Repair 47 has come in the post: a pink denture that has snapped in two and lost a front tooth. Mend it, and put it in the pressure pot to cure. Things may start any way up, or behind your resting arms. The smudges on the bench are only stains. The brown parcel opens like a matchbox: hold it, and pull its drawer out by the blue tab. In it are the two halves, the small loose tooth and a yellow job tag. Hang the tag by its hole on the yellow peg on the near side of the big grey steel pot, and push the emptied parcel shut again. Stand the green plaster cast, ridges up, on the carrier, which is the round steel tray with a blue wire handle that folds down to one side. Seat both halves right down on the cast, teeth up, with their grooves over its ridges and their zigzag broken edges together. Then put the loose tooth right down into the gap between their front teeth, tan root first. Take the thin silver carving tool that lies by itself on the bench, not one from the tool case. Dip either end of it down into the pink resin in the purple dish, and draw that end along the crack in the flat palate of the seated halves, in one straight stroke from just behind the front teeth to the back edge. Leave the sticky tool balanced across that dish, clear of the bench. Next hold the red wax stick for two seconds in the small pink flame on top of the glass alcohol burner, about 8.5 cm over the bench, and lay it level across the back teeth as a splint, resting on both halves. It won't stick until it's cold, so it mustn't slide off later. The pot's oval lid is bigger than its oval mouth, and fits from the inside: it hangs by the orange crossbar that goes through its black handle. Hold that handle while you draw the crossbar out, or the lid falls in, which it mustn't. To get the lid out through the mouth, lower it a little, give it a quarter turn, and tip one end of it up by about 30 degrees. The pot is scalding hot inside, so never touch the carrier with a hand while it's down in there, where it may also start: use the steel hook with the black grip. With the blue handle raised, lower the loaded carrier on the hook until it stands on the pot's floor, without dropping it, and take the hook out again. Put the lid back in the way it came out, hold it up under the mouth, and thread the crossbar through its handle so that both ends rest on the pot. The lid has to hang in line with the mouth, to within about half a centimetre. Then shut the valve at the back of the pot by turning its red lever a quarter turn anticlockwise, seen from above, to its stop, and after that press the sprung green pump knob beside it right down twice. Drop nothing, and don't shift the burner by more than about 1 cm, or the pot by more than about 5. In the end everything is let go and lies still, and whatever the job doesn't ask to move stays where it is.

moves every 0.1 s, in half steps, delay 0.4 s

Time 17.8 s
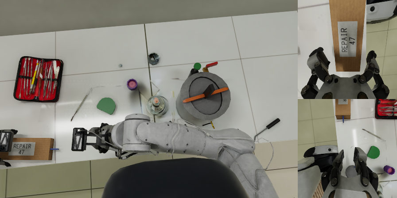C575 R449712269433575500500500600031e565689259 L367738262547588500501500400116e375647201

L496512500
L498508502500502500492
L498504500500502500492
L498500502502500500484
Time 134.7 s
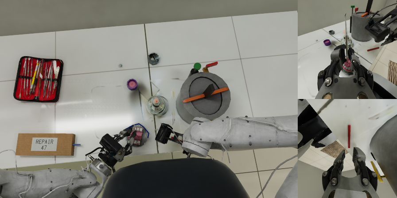C575 R537736268500600501538499592024e609644266 L485719278562511578578500437005e388658231

L494508499
L492510501
L494510499
L496510500
L498508500
L498508500
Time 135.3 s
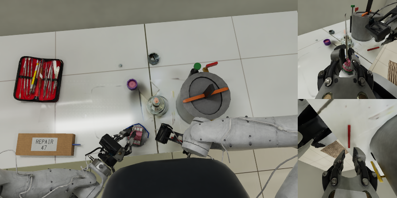C575 R537736268500600501538499592024e609644266 L485719278562511577578499437005e388658231

L500500500
hold
hold
hold
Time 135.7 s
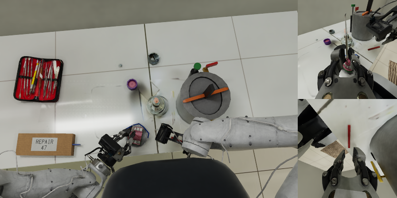C575 R537736268500600501538499592024e609644266 L484720278562510577578499437005e388658231

hold
L496500502
L496498502
L504498498
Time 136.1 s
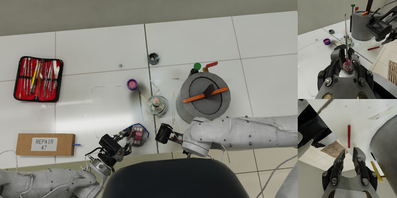C575 R537736268500600501538499592024e609644266 L485720278562510577578499437005e388658231

L514498497
L520498496
L524498496
L524500496
L525500494
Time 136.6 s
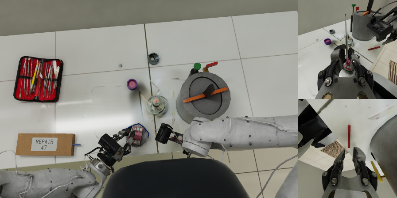C575 R537736268500600501538499592024e609644266 L484720278562511578578500438005e388658231

L521500494e507518495
L518500496e505516492
L514500497
L514500497
